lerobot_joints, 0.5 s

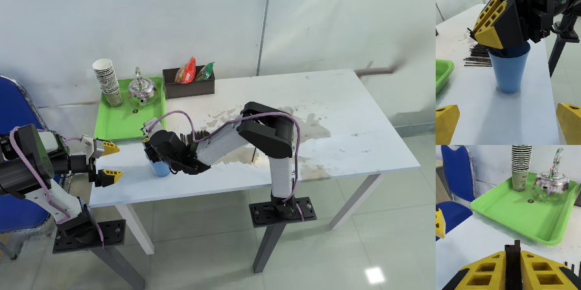R joints 70 103 52 29 35 12, 251 103 138, 79 52 -31, 55 -83 3, 13. L joints 19 84 36 -66 70 114, 190 211 114, 18 -93 -31, -98 -19 1, 94. Camera -357 -40 851, 61 -9 -79, -13 -99 1
{"right_j1.pos": 69.8, "right_j2.pos": 102.5, "right_j3.pos": 51.8, "right_j4.pos": 28.5, "right_j5.pos": 34.5, "right_j6.pos": 11.6, "right_grip.pos": 14, "left_j1.pos": 19.0, "left_j2.pos": 84.0, "left_j3.pos": 35.9, "left_j4.pos": -65.8, "left_j5.pos": 70.1, "left_j6.pos": 114.4, "left_grip.pos": 100}

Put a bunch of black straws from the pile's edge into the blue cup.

{"right_j1.pos": 71.1, "right_j2.pos": 103.3, "right_j3.pos": 46.7, "right_j4.pos": 44.4, "right_j5.pos": 38.3, "right_j6.pos": 7.9, "right_grip.pos": 0, "left_j1.pos": 19.0, "left_j2.pos": 84.0, "left_j3.pos": 35.9, "left_j4.pos": -65.8, "left_j5.pos": 70.1, "left_j6.pos": 114.4, "left_grip.pos": 100}
